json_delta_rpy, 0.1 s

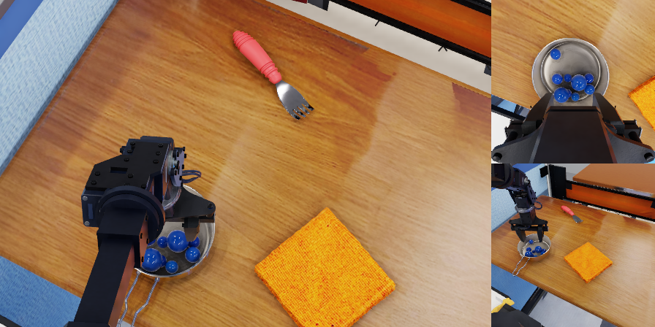R 244 113 74, 0 1 -100, 45 -89 -1, 44. Camera 58 -77 779, 37 20 -91, 47 -88 0

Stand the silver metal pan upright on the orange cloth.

{"arm": {"position": {"x": -8.0, "y": 0.4, "z": 0.4}, "rotation": {"roll": 0.1, "pitch": -0.1, "yaw": -3.8}, "grip": 0.79}}
